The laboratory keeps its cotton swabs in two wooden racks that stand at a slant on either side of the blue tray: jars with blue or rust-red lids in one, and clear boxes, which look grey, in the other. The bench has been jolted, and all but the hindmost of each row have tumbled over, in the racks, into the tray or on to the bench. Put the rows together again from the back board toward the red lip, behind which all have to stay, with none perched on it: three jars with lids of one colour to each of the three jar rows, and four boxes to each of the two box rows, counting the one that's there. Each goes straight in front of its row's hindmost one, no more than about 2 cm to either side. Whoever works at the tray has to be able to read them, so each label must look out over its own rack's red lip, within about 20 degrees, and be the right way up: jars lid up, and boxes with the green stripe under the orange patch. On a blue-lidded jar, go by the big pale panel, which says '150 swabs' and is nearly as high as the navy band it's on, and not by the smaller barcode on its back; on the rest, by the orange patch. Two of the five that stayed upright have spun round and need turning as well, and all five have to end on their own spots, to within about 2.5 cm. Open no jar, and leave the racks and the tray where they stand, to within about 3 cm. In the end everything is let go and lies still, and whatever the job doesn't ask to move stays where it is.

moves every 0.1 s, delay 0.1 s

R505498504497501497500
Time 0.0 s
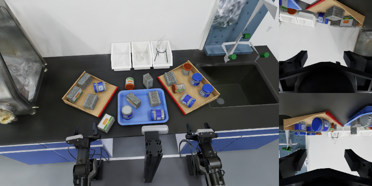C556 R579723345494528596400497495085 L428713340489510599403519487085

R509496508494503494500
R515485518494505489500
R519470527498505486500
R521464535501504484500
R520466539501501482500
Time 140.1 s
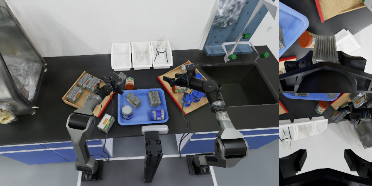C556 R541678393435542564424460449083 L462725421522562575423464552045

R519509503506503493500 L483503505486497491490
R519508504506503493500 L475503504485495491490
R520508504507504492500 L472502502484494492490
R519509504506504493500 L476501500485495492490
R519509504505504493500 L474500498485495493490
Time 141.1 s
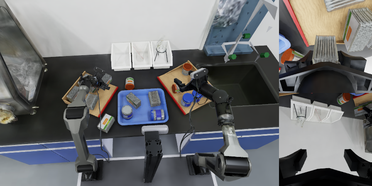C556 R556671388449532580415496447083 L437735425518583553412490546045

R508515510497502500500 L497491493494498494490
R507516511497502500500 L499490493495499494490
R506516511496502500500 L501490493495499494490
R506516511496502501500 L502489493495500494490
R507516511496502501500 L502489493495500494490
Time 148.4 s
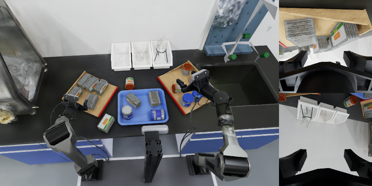C556 R559674390453533582413502450083 L404733392506548587403483517084

L522516491498507489500
L516513495499505491500
L514512496499504492500
L513511496498504492500
L513511496498504492500
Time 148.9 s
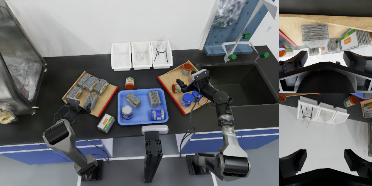C556 R559674390453533582413502450083 L409737389514549586403490521084

L513511496498504492500
L513511496498504492500
L513511496498504492500
L513511496498504492500
L512510497499504493500
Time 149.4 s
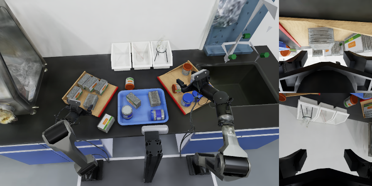C556 R559674390453533582413502450083 L411739387518550585403496523084

L510508498499503494500
L508506500500503495500
L508506500500502496500
L508505500500502496500
L507505500500502496500
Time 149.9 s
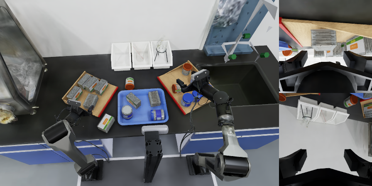C556 R559674390453533582413502450083 L412740387520550584403498524084

L505503501500502497500
L504502501
L502501501
hold
hold
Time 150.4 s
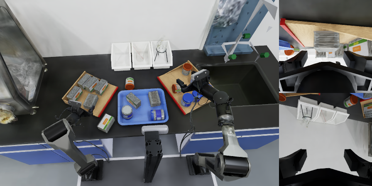C556 R559674390453533582413502450083 L413741387523549584403501526084

hold
hold
hold
L502503508
L504507516501499500500
L506510522
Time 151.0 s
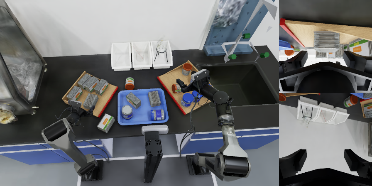C556 R559674390453533582413502450083 L414742388523550584403501526084

L506510524
L506510523
L505510521
L504508518
L503506516
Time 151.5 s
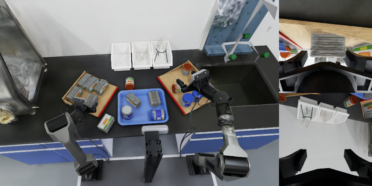C556 R559674390453533582413502450083 L416747397523549584403503525084

L502504512
L502503510
L501500506
L501498504
L500497503
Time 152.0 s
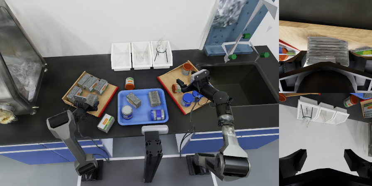C556 R559674390453533582413502450083 L417750400523549584403503525084

L500497502
L500497502
L500497502
L500497502501500501467
L500497502501500501467
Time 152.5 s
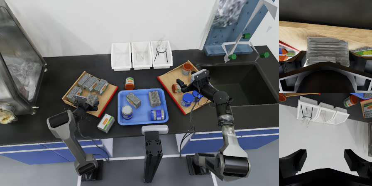C556 R559674390453533582413502450083 L417750401522550584403502525077

L500497501501500501481
L500497501501500500484
L500498500501500500484
L500498500501500500484
L500498500
L501498500
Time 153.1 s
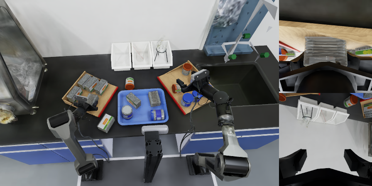C556 R559674390453533582413502450083 L417750401522549584403501525068

L501498500
hold
L501489500
L502480499
L501470496500501504490
L501466492499502509490
